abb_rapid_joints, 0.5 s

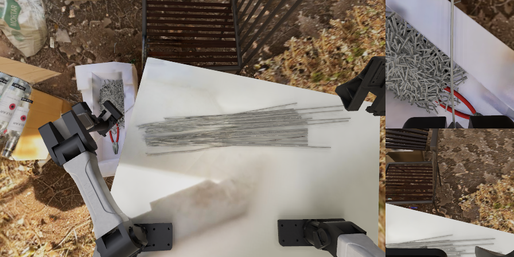R joints 1 72 73 -41 0 -1, 338 -245 243, 76 2 -65, 3 -100 1, 73. L joints 33 189 119 -13 20 79, 382 478 -377, 28 -22 -93, -72 -69 -6, 2. Camera 175 129 642, 20 -6 -98, -1 -100 6
T_ROB_R: MoveAbsJ [1.1,71.9,72.6,-41.5,-0.3,-0.9], vmax, fine, tool0;
T_ROB_R: g_MoveTo 72.7;
T_ROB_L: MoveAbsJ [32.8,188.9,119.0,-12.8,19.5,78.7], vmax, fine, tool0;
T_ROB_L: g_MoveTo 2.4;

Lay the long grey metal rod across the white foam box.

T_ROB_L: MoveAbsJ [32.7,189.3,119.4,-12.6,19.5,78.7], vmax, fine, tool0;
T_ROB_L: g_MoveTo 29.6;
